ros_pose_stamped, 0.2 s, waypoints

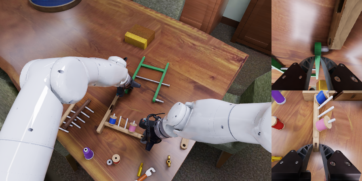R 399 72 20, 2 46 -89, 100 -6 -1, 16. L 650 219 16, 47 -3 -88, 5 100 0, 12. Camera 84 6 804, 56 18 -81, 30 -95 0
right_pose: {position: {x: 0.3986, y: 0.0718, z: 0.0201}, orientation: {x: -0.709, y: -0.664, z: -0.172, w: 0.166}}
right_gripper: {position: 0.0160}
left_pose: {position: {x: 0.6505, y: 0.2194, z: 0.0160}, orientation: {x: 0.025, y: 0.970, z: -0.008, w: 0.243}}
left_gripper: {position: 0.0118}

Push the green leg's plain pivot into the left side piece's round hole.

right_pose: {position: {x: 0.3984, y: 0.0718, z: 0.0201}, orientation: {x: -0.709, y: -0.664, z: -0.172, w: 0.165}}
right_gripper: {position: 0.0000}
left_pose: {position: {x: 0.6453, y: 0.2184, z: 0.0168}, orientation: {x: 0.026, y: 0.970, z: -0.008, w: 0.242}}
left_gripper: {position: 0.0000}
